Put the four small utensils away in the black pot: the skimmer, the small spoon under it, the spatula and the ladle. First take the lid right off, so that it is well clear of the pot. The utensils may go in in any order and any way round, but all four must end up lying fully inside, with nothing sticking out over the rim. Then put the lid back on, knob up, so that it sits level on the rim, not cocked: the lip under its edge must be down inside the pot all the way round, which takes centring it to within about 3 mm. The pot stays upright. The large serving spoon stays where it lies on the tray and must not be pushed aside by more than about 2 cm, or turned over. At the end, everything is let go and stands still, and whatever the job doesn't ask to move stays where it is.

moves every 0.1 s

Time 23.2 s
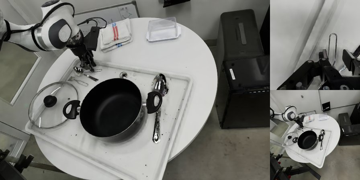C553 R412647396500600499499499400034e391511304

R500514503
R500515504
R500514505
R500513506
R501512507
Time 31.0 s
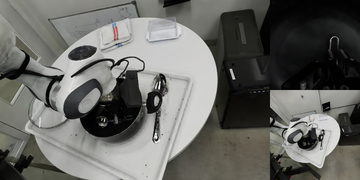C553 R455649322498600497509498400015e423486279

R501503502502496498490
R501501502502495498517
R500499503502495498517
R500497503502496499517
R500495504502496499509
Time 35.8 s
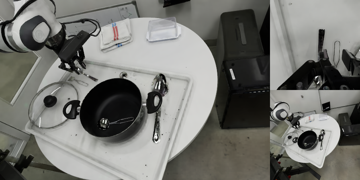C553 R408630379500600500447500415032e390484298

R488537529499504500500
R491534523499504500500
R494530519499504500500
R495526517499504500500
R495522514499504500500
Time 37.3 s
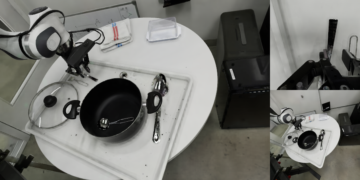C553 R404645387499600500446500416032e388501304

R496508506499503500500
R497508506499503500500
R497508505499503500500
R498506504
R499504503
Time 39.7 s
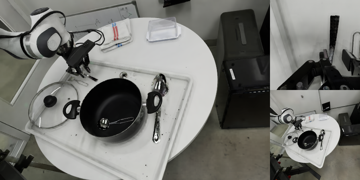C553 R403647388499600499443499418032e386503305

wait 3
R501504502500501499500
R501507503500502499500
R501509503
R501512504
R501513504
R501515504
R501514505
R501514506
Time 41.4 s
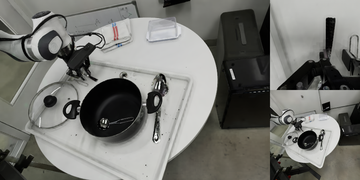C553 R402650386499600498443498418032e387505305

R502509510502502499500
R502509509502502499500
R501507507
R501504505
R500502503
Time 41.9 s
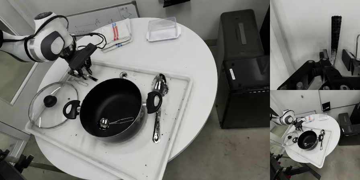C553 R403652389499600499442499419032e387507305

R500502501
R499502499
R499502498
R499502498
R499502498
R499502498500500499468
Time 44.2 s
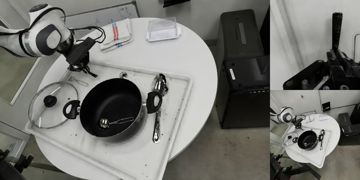C553 R406644389500600502440502420008e387500304

R521444457498497501492
R521448454498495501492
R521451452498494501492
R520455451498493501492
R520457450499493501492
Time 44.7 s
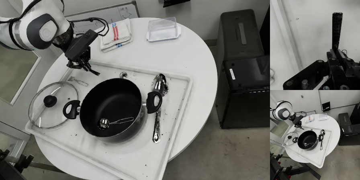C553 R417629378500600501441501419008e392484297

R520460449499492501492
R521462449499492501492
R521465448499492501492
R522467448499491500492
R522470447499491500492
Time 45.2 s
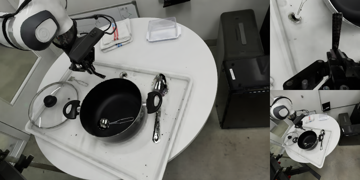C553 R428622365500600500445500416008e398474290

R521473447499491500492
R521475447500491501492
R521477448500491501492
R521480448500491501492
R521483448499491500492
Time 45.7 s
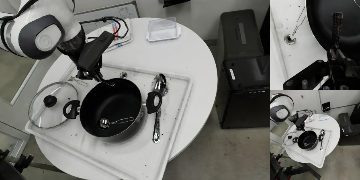C553 R440618350500600500450500414008e404468282

R520487448499492500492
R518490449500492500492
R517496451500492500492
R516501452500492500492
R512511457500492500492
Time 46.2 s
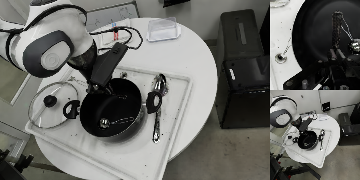C553 R451621335500600500454500411008e410467277

R509519462500493501492
R504530470500494501492
R500537477500495501492
R496541484500495500492
R496539490500495500492
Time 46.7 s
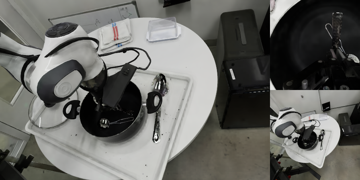C553 R453634326500600500455500411008e416474277

R498530494500495500492
R500524497500496500492
R501518498500496500492
R501514499500496500492
R501508499499496500492
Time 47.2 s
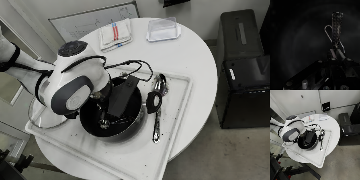C553 R452644325499600500455500411008e419483280

R501505499499496499492
R501504498500496499492
R500503498500496499492
R499504498499496500492
R500502498499496500492
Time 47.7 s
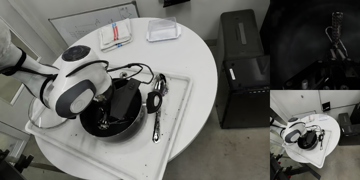C553 R452648325499600500456500410008e420486281

R500500498499496500492
R500498498499496500492
R500498498499496499492
R500498497499496499492
R499498497500496499517
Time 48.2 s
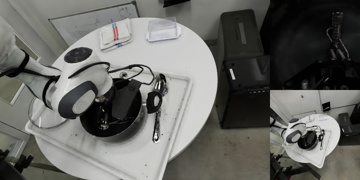C553 R452650325500600500456500410008e420488282

R499497498500496500517
R499495498500497500517
R500494498499497500508
R500494498499497500500
R499494497499497500500
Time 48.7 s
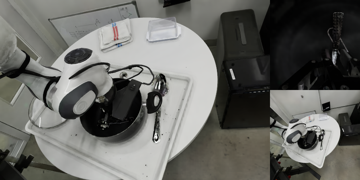C553 R452650325500600500457500410025e420488282

R499494497
R499494497
R499494497
R499494497
R498495496
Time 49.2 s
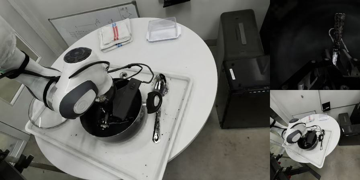C553 R453650326501600500459500409025e420488282

R497496496
R497497496
R498498497
R498499499
hold
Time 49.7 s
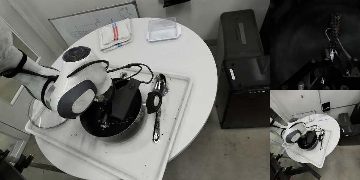C553 R452649324500600499459499409025e420486281

hold
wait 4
R499491502
R498481503
R493469507
R489459510
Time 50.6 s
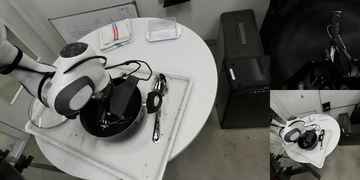C553 R452646325500600500459500409025e419484281

R482454514500501500500
R478453516
R474457518500502500500
R471461520499503500500
R469466522499503500508
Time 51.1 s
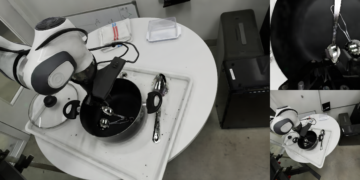C553 R444629334499600500458500409026e412471279

R469470524499504499508
R467475527500504499506
R466479529500504500500
R465485531500504500500
R465491532500504500500
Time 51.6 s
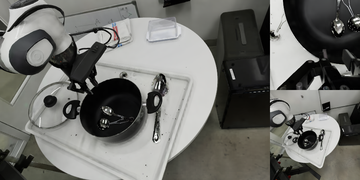C553 R431621344500600500455500411033e403466281

R466497534500505500500
R467503537500505501500
R468508539501505501500
R469513541501505501500
R469519542501505501500
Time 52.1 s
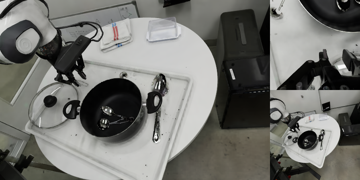C553 R418620354501600500452500412033e396466285

R469523543500505501500
R470527543500504501500
R471528543500504501500
R472531543500504500500
R472533542501504500500
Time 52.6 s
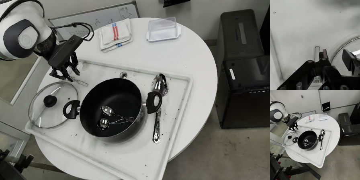C553 R405625366500600499450499414033e391474292

R474536541
R476539538
R485533530
R489533526
R493532522
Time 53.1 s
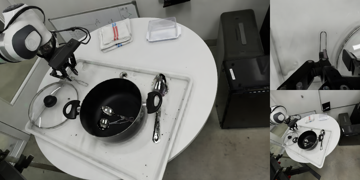C553 R396634375500600500449500414033e387483299

R493531521
R494529519
R495527516
R496524514
R497522513
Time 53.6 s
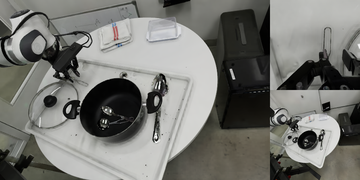C553 R394640378500600500449500414033e387489301

R498520512
R498519510
R499519509
R499519509
R499517509
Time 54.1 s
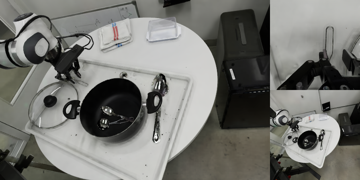C553 R394644379500600500448500414033e386493303

R499514508
R499512508
R499511507
R500510507
R500510507
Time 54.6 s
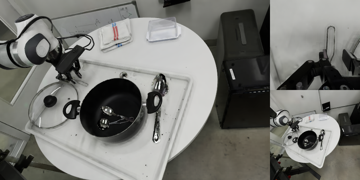C553 R394645379500600500448500414033e386494303

R499509506
R499507505
R500504503
R501501501
hold
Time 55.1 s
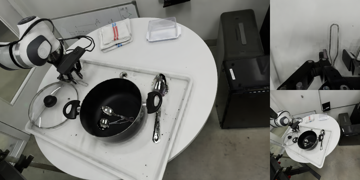C553 R393648381500600500447500415033e384497304

R501498499
R500498499
R500498499
R500498499
R500498499
R500498499
R500498499
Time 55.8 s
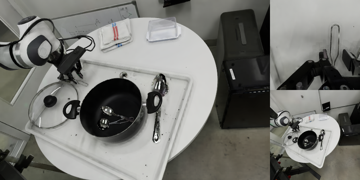C553 R393648381500600500447500415033e384497304

R500498499
R499498499
R499498499
R499498499
R498498499
R498499499
R498499498
R499499498
R500500498
R500500498
R500503498499498500500
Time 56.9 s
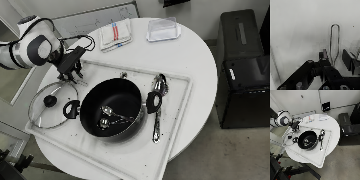C553 R393648381500600500448500415033e385497304

R500506498499496500500
R500508498499497500500
R500511499
R500512500
R501513501
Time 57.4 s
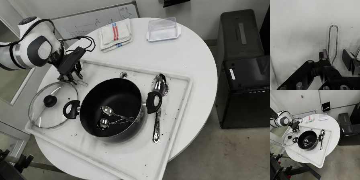C553 R393648380500600500449499414033e385497304

R501514501
R501514502
R501513503
R501512504
R501511505
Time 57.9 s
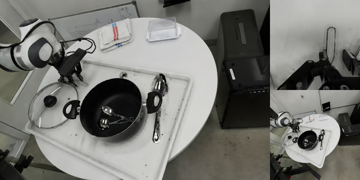C553 R393650379499600499450499414033e385498304

R501510505
R501510505
R501510505
R501510505
R502508506
R502505506
R502502505
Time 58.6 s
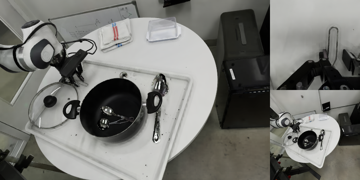C553 R393652380499600499449499414033e385500305

R501502503
R501502501
R501502500
R501502500
R501502500
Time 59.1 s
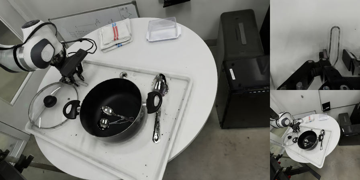C553 R393652380500600499450499413033e385501305

R501502500501500500467
R501502500501500500467
R500502499500500500469
R500503498500500500480
R500503498500500500483
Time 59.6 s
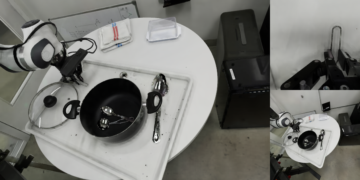C553 R393652381500600500450500413017e385500305

R500503498500500500483
R500503498500500500483
R500503498
R500503498
R500503498
R500503498
R501495497
R501487496
R505474492
R509460488
R514449482
R517440476
R520439469499501500490
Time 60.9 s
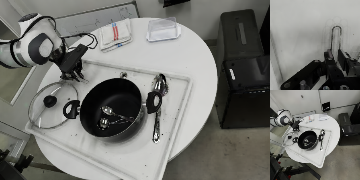C553 R398644380500600501450501414017e388494302

R521441464499502500490
R521446459499504500490
R521450457499504501490
R522454455499505501490
R523457455499506501490
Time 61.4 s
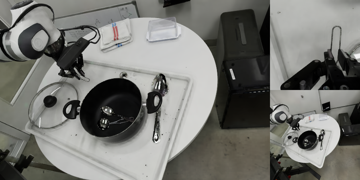C553 R409631370500600500445500416017e393480295

R525460454499507501490
R524462454500507500490
R524464454500507501490
R524466454500508501490
R524469454500508501490
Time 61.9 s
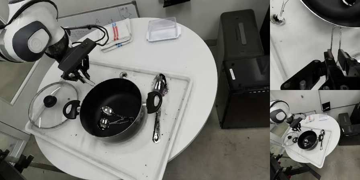C553 R422624357500600499439500421017e398471288

R524471454501509501490
R524474454501509501490
R524476454501509501490
R525479454501509501490
R525481454501509501490
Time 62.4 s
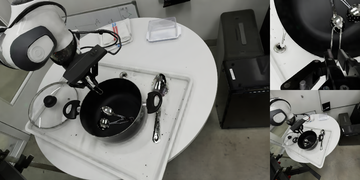C553 R434621344500600499431500427017e403466281

R526485455501508500490
R526488456500508500490
R525495458500507500490
R525500460501507501490
R523509466501506501490
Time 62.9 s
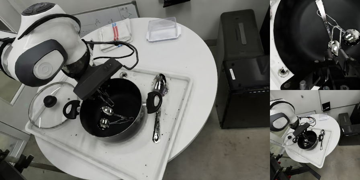C553 R447622331500600499426499433017e409466276

R522519471501506501490
R518529480501504500490
R516536487
R513539495
R512537500
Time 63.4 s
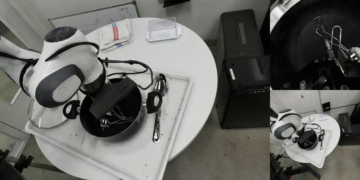C553 R453634324500600499424499435017e416474277

R511530502
R510524502
R509517502
R508512501
R507505500
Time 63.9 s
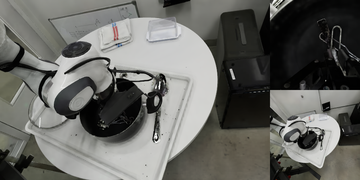C553 R454645325499600500424499435017e420484280

R506503500
R506501499
R505501499
R505502498
R505500498
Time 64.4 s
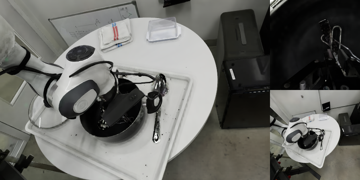C553 R455649325499600500424499435017e421487281

R505500498
R505499498
R505497498500501499516
R505495498500501499516
R504495498500501499516
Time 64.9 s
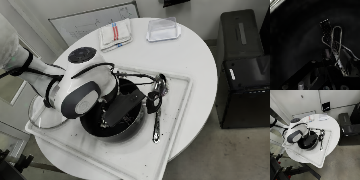C553 R455650325499600500424499436024e421488281

R504495498500501500509
R504494498
R504494498
R502494498
R500494499
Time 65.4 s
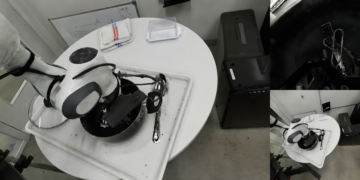C553 R456650325500600500423500436033e422489281

R499495499
R498495499
R497496499
R497497498
R496498497
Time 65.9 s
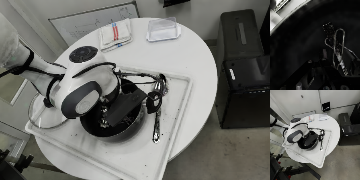C553 R457649325500600501423500436033e421488281

R496499497
R497499498
R498499499
hold
hold
